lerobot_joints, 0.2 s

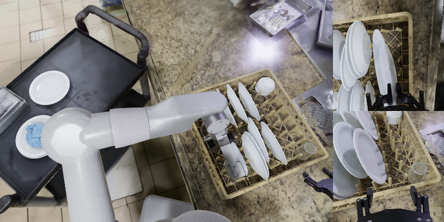R joints -28 41 59 -119 17 56 68, 357 -425 216, 75 33 -58, 39 -92 -1, 71. L joints -126 16 109 -90 -46 3 -65, 363 -71 278, -2 -35 -94, -52 80 -29, 8. Camera 121 80 1026, 41 9 -91, 22 -98 0
{"right_j1.pos": -27.6, "right_j2.pos": 41.1, "right_j3.pos": 58.5, "right_j4.pos": -118.9, "right_j5.pos": 17.4, "right_j6.pos": 55.9, "right_j7.pos": 68.3, "right_grip.pos": 100, "left_j1.pos": -125.7, "left_j2.pos": 16.0, "left_j3.pos": 109.1, "left_j4.pos": -90.3, "left_j5.pos": -46.3, "left_j6.pos": 2.5, "left_j7.pos": -64.9, "left_grip.pos": 11}

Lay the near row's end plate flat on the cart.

{"right_j1.pos": -27.6, "right_j2.pos": 41.1, "right_j3.pos": 58.5, "right_j4.pos": -118.9, "right_j5.pos": 17.4, "right_j6.pos": 55.9, "right_j7.pos": 68.3, "right_grip.pos": 100, "left_j1.pos": -125.9, "left_j2.pos": 16.0, "left_j3.pos": 109.0, "left_j4.pos": -90.3, "left_j5.pos": -46.4, "left_j6.pos": 2.4, "left_j7.pos": -65.3, "left_grip.pos": 0}
